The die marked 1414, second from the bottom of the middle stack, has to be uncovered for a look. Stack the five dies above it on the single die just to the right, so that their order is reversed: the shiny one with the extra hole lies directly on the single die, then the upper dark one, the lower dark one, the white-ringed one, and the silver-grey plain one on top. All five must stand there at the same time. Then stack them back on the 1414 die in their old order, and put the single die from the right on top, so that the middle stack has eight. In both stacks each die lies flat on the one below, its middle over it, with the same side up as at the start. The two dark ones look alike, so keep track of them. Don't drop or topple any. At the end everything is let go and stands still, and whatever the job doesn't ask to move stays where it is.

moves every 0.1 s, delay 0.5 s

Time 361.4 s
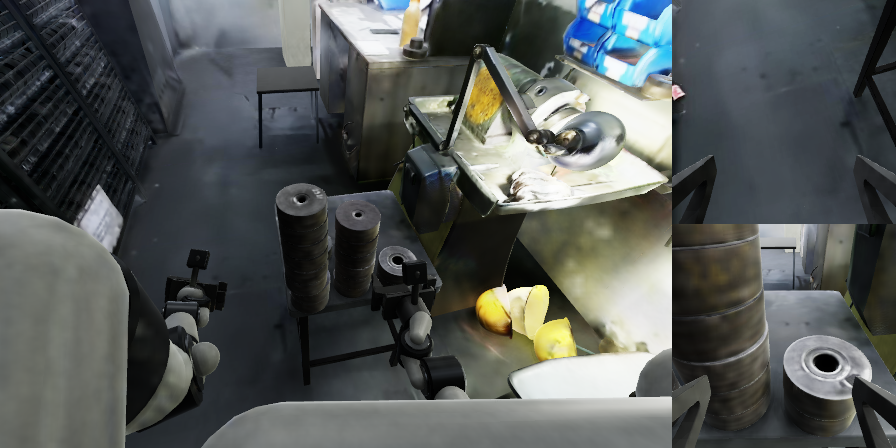C545 R537652363481519596598499519088e555616235 L420687376488566574598518500089e456596283

R504509502498499500500
R504509502
R506510502
R504510500498499500500
R503508501
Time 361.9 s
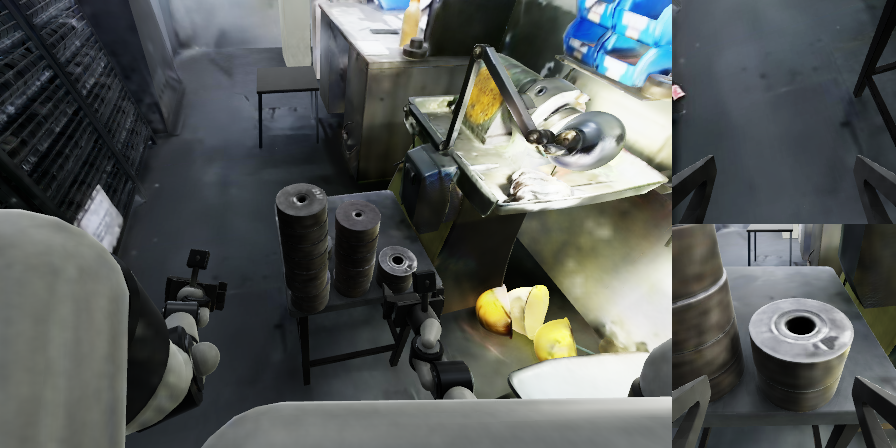C545 R544664365482524595598500519088e557616239 L420687376488566574598518500089e456596283

R504506502
R505509500498500500500
R502508500
R501505500
R500503500
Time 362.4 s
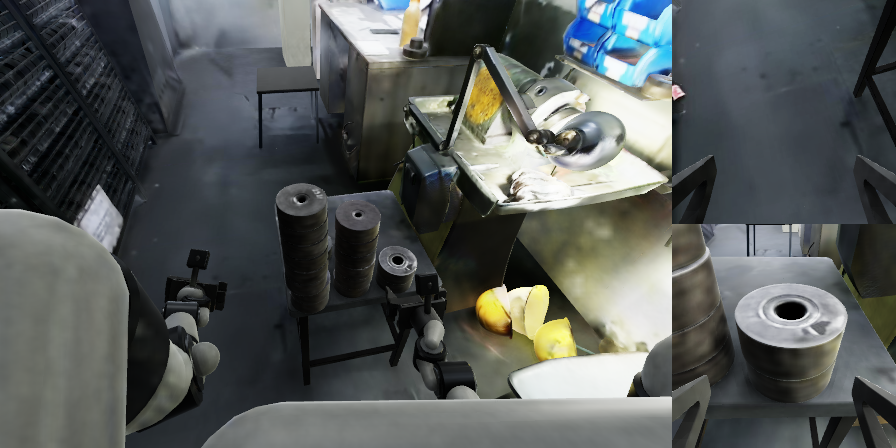C545 R546667365481526595598500520088e557616242 L420687376488566574598518500089e456596283

hold
hold
hold
hold
hold
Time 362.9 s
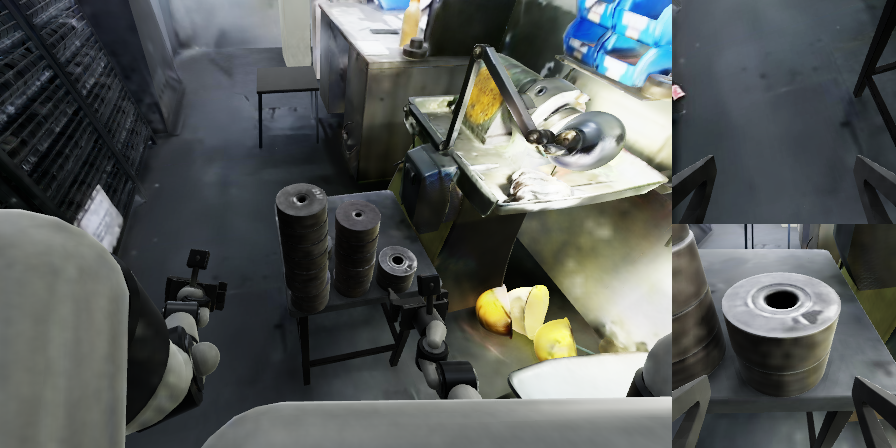C545 R548670366482528594598499519088e558616243 L420687376488566574598518500089e456596283

R500502499
hold
hold
hold
R499501510
R497500520
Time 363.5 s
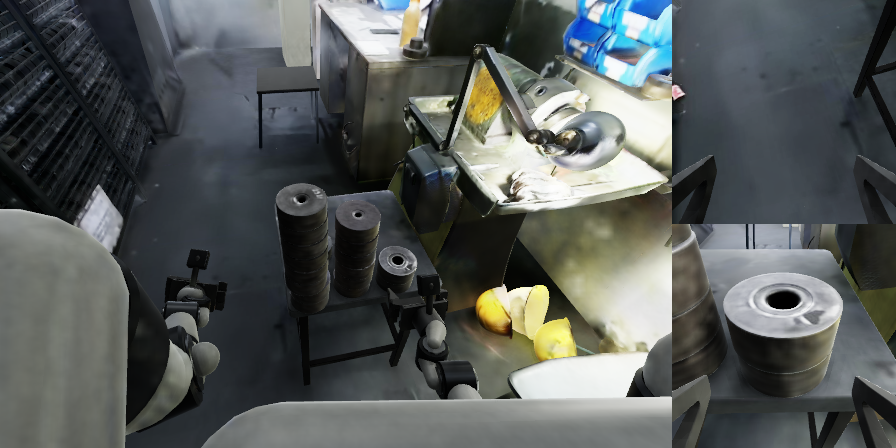C545 R548670366481528594598500520088e557616244 L420687376488566574598518500089e456596283

R496496528
R495493530
R496496523
R497498516
R499499510
R500499507
R500498504
R500498504
